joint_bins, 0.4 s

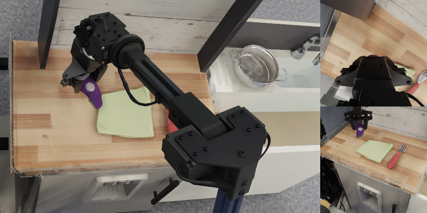R joints 21 26 1 2 63 -14, 354 132 61, 0 1 -100, 53 -84 -1, 36. Camera -14 258 717, 41 -33 -85, -13 -94 31

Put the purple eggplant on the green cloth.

98 115 166 129 105 97 0
